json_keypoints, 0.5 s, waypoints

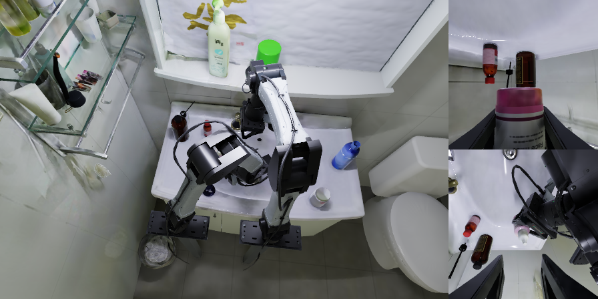R 287 -40 324, -7 20 -98, -99 -9 5, 39. L 274 46 140, 58 64 -50, -74 67 -1, 41. Camera -174 -3 1031, 48 3 -88, 10 -100 2
{"right": {"points": [295.0, -63.2, 441.6, 316.2, -37.1, 322.7, 257.7, -42.3, 325.7]}, "left": {"points": [204.4, -31.2, 199.9, 251.2, 66.2, 139.4, 296.8, 25.4, 139.9]}}

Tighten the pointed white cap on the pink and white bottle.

{"right": {"points": [306.6, -58.1, 431.2, 330.7, -30.7, 313.1, 272.6, -38.3, 314.1]}, "left": {"points": [247.2, 87.1, 163.3, 243.7, 182.8, 88.5, 281.7, 181.1, 94.4]}}
